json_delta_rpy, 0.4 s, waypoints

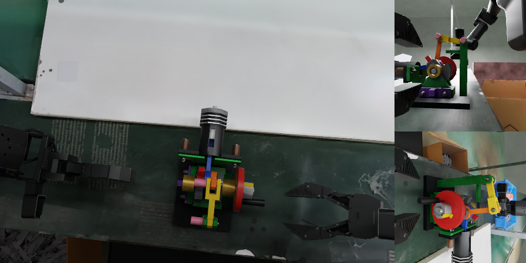R 212 -182 73, 1 87 -49, 100 -1 -1, 54. L 251 155 77, -2 -100 0, 0 0 -100, 59. Camera 203 9 893, 18 2 -98, 9 -100 0

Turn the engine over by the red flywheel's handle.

{"right": {"position": {"x": 1.9, "y": -34.8, "z": 19.1}, "rotation": {"roll": -0.6, "pitch": 0.0, "yaw": -0.6}, "grip": 0.55}, "left": {"position": {"x": 0.1, "y": -0.2, "z": 0.2}, "rotation": {"roll": 0.0, "pitch": 0.0, "yaw": -0.1}, "grip": 0.56}}
